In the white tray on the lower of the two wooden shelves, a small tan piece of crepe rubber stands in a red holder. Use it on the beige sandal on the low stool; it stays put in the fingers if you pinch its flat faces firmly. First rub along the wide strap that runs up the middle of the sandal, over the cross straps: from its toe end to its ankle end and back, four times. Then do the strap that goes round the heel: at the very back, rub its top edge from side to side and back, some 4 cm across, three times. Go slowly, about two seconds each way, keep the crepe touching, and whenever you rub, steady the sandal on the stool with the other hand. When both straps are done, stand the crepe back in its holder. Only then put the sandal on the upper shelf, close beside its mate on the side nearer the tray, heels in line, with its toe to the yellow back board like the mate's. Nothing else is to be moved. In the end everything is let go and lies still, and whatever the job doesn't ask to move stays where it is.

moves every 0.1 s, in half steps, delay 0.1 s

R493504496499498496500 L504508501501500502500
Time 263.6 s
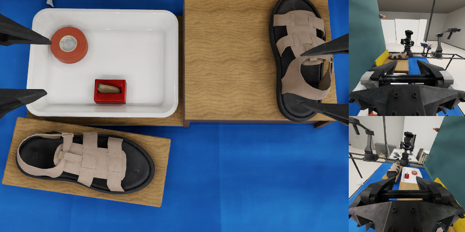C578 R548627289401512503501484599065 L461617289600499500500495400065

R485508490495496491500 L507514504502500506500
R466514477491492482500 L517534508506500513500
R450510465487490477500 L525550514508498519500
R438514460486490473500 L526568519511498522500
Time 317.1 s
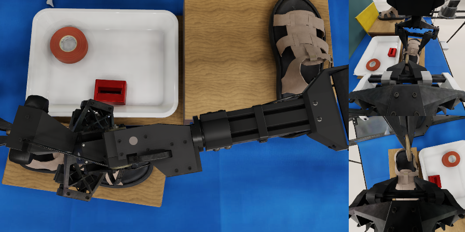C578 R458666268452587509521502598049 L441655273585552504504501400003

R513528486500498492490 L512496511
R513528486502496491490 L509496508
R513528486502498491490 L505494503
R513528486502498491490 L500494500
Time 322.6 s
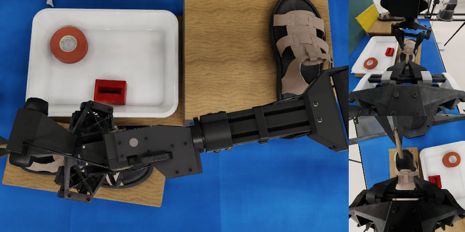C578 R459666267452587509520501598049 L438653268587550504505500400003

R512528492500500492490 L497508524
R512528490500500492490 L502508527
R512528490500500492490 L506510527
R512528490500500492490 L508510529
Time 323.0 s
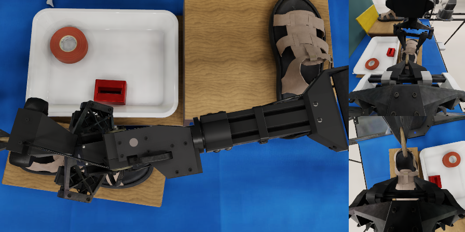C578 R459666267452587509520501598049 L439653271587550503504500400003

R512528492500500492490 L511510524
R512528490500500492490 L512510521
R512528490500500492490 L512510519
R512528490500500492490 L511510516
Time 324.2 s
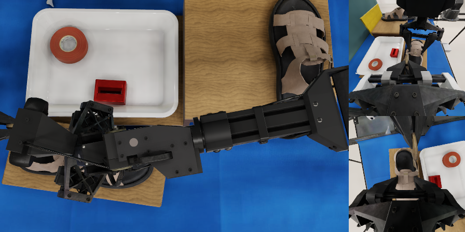C578 R459666267452587509520501598049 L441654275587549507507502400003

R512528490500500492490 L481504462501504504498
R512528490500500492490 L479502458499506504498
R512528490500500492490 L480502454498508507498
R512528492500500492490 L482502451496510507498
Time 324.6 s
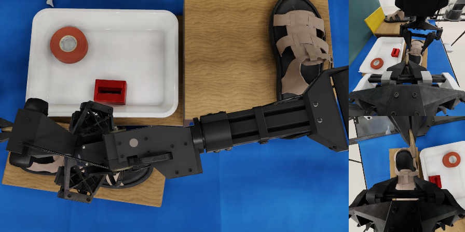C578 R459666267452587509520501598049 L439654274587548511510504401003

R512530492499500490490 L487502450493510506498
R512526492500500492490 L489502447493512506498
R513528494500502492490 L490502451493512506497
R512530497500502492490 L492500452493514506497
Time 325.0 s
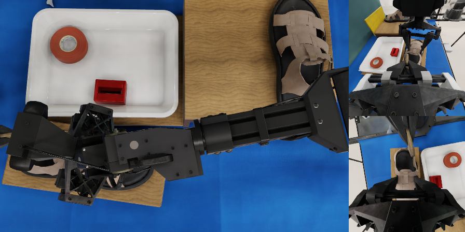C578 R459666266452587508518501598049 L439653271587548512511505401003

R512528497500502492490 L496500451493512506497
R512528499500502492490 L501502460495510506497
R510526499500502492490 L503502468497506503497
R512528499500502492490 L503502476
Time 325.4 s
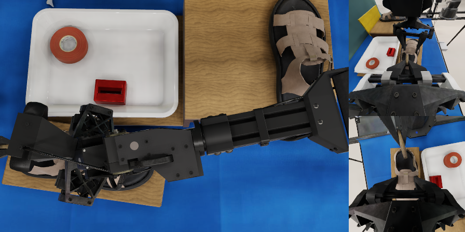C578 R459666266452587508519501598049 L439654267586550508507503400003

R512528497500502492490 L503500482
R512528499500502492490 L502496485
R512528499500502492490 L500496487
R512526499500502492490 L500494487
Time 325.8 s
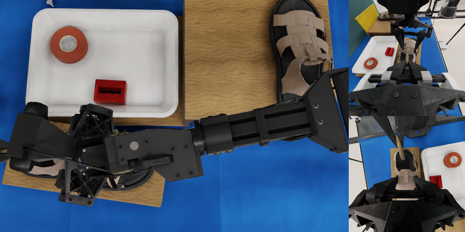C578 R459666266452587508519501598049 L439655266586551507506503400003

R512526499500502492490 L500494487
R510526499500502492490 L501494489
R510526499500502492490 L500498494
R512528499500502492490 L501498496
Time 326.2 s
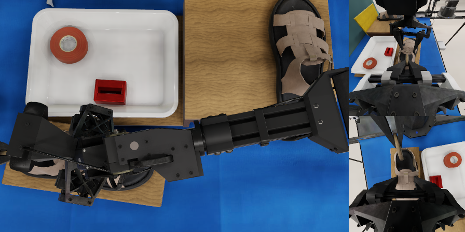C578 R459666266452587508519501598049 L439654265586551506506503400003

R512528497500502492490
R512526497500502492490
R512526499500502492490
R512530499500502492490
R512526499500502492490
R512526499500502492490
R512528499500502492490
R510526499500502492490
R512526499500502492490 L497500497
R512528499500502492490 L496500495500496500498
R512528499500502492490 L497500490
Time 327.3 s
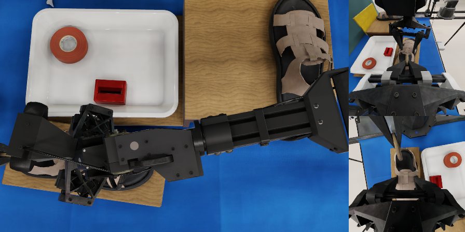C578 R459666266452587508519501598049 L440654264586551507507502400003

R510526499500502492490 L499502488
R510526499500502492490 L497502490
R512528499500502492490 L498500492
R512528499500502492490 L495490491
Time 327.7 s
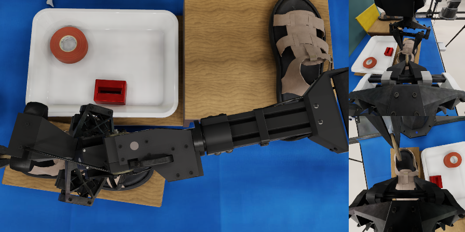C578 R459666266452587508519501598049 L440654264586551509509503400003

R510528499500502492490 L495482489498506501498
R510526499500502492490 L494474493499508502498
R510526497500502492490 L497472505501506502498
R510524499499502490490 L504478522
